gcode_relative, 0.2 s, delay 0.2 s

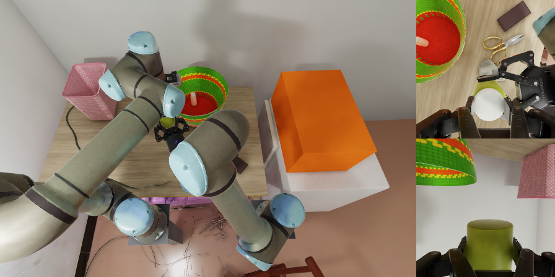R 388 170 333, 94 35 0, -35 94 0, 61. L 384 168 385, 0 0 -100, -98 -19 0, 45. Camera -130 3 1082, 48 -1 -88, -4 -100 -1

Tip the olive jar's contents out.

T1 G91 G1 X0.0 Y0.0 Z0.0 A0.0 B0.0 C0.0 S20.6
T2 G91 G1 X0.1 Y0.0 Z3.1 A-0.3 B-0.1 C11.8 S5.5
